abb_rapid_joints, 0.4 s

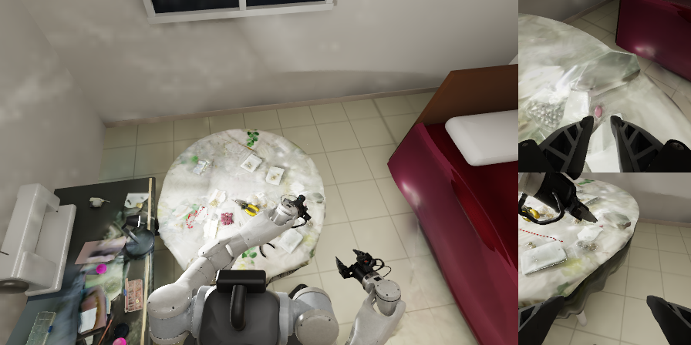R joints -128 -75 150 -122 6 29 73, 252 -405 124, 74 32 -59, 39 -92 0, 82. L joints 42 -104 -27 -52 -51 41 21, 516 -256 42, 52 -48 -70, -65 -76 4, 18. Camera -83 -41 1305, 53 0 -85, 2 -100 1
T_ROB_R: MoveAbsJ [-128.3,-75.3,150.1,-121.7,6.2,29.3,73.2], vmax, fine, tool0;
T_ROB_R: g_MoveTo 82.4;
T_ROB_L: MoveAbsJ [42.3,-104.4,-26.7,-52.2,-51.0,41.2,21.3], vmax, fine, tool0;
T_ROB_L: g_MoveTo 17.6;

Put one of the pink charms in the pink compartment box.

T_ROB_L: MoveAbsJ [40.4,-105.5,-24.8,-50.0,-52.6,41.5,22.5], vmax, fine, tool0;
T_ROB_L: g_MoveTo 16.6;
